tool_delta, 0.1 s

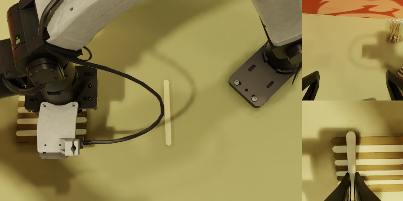R -132 716 238, -1 100 0, -100 -1 -3, 8. L -455 428 69, -33 88 34, 71 -1 70, 98. Camera 737, 0 94 33, 100 0 0

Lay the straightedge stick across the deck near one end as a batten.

R499497502501499500496 L500500500500500500500
